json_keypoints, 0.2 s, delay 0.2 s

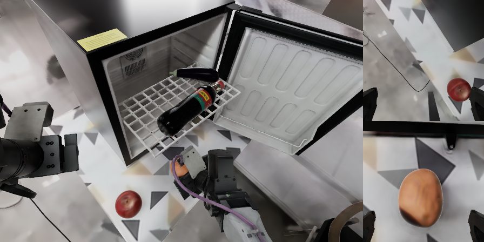R 279 -119 106, 65 26 -71, 47 -87 12, 89. L 272 202 319, 49 3 -87, 2 -100 -2, 90. Camera 53 -3 697, 58 -18 -80, -18 -98 8
{"right": {"points": [201.0, -150.0, 191.5, 253.6, -71.6, 99.6, 304.9, -166.4, 112.2]}, "left": {"points": [213.0, 198.0, 423.6, 272.7, 146.8, 317.7, 270.6, 256.3, 320.2]}}

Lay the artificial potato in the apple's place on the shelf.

{"right": {"points": [232.7, -143.6, 155.5, 293.5, -67.1, 66.9, 342.2, -163.6, 84.7]}, "left": {"points": [213.0, 198.0, 423.7, 272.7, 146.7, 317.8, 270.6, 256.3, 320.3]}}
